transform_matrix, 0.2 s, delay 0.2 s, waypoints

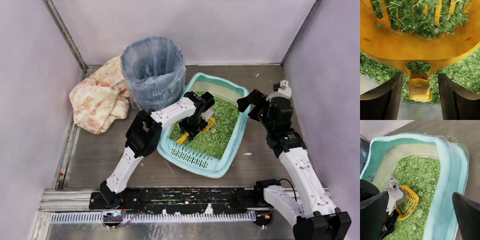R 320 -250 250, 93 9 -36, -9 -89 -44, 87. L 290 -9 35, 2 -1 -100, -74 -67 0, 47. Camera -154 28 978, 49 0 -87, -1 -100 0
right matrix: 0.363 -0.087 0.928 0.320 -0.442 -0.892 0.089 -0.250 0.820 -0.443 -0.362 0.250; gripper: 0.087
left matrix: 0.674 -0.739 0.018 0.290 -0.738 -0.674 -0.015 -0.009 0.023 -0.003 -1.000 0.035; gripper: 0.047

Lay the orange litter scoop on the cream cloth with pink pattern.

right matrix: 0.362 -0.087 0.928 0.320 -0.442 -0.892 0.089 -0.250 0.820 -0.443 -0.362 0.250
left matrix: 0.674 -0.739 0.020 0.291 -0.738 -0.674 -0.017 -0.011 0.026 -0.003 -1.000 0.037; gripper: 0.000
